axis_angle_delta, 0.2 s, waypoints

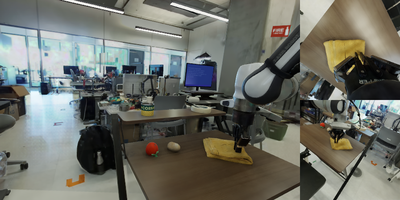R 626 -67 46, 1 -3 -100, -79 61 -3, 16. Camera 252 505 335, 90 -39 -18, -38 -92 6

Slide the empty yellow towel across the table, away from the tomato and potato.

position: 1.3 -0.8 0.1; rotation: 0.91 0.37 0.21 2.4; gripper: 0.0
